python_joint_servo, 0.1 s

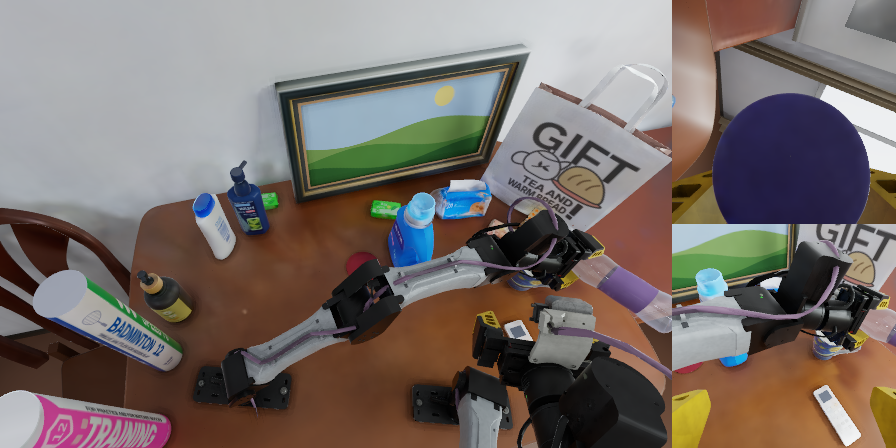R joints -18 22 78 -84 -7 -11, 74 -233 340, 87 -15 -46, -11 -99 12, 94. L joints -65 151 140 -7 19 -104, 258 -446 194, 9 -96 -28, 35 -23 91, 61. Camera -93 29 840, 53 4 -85, 8 -100 1
right.servo_j([-0.315, 0.377, 1.358, -1.468, -0.123, -0.199])
right.gripper.move(0.094)
left.servo_j([-1.128, 2.632, 2.448, -0.120, 0.328, -1.811])
left.gripper.move(0.061)

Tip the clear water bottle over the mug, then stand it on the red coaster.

left.servo_j([-1.128, 2.633, 2.445, -0.125, 0.322, -1.808])
left.gripper.move(0.021)
